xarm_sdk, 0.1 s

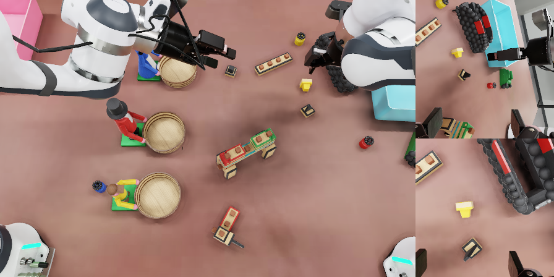R 481 -296 155, 8 0 -100, -15 -99 -1, 88. L 443 -12 266, 1 -86 -51, -28 -49 82, 77. Camera -4 -1 896, 36 3 -93, 3 -100 -2
right.set_servo_cartesian([480.8, -295.6, 155.0, -179.5, -4.7, -8.9])
right.set_gripper_position(850)
left.set_servo_cartesian([442.7, -11.7, 265.7, 121.8, -14.0, -7.9])
left.set_gripper_position(751)

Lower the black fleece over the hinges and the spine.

right.set_servo_cartesian([522.3, -320.8, 143.8, -178.9, -5.5, 1.0])
left.set_servo_cartesian([442.6, -11.4, 265.5, 121.9, -13.9, -7.9])
left.set_gripper_position(747)
